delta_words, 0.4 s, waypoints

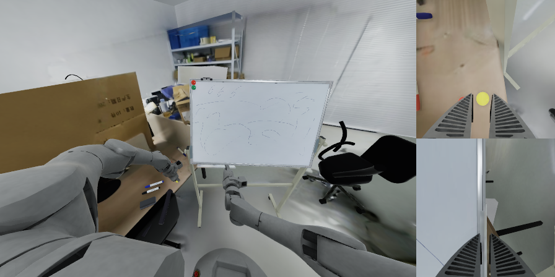R 78 680 591, 0 36 93, -8 93 -36, 15. L -317 811 608, -3 93 36, 72 27 -63, 34. Base. Head 12 36. Camera 674, -5 58 82, 100 8 0

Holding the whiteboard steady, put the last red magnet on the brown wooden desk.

R right 0 close 9 L right 33 up 151 away 3 tipaway 3 cw 1 tipleft 3 open 1 B500500500
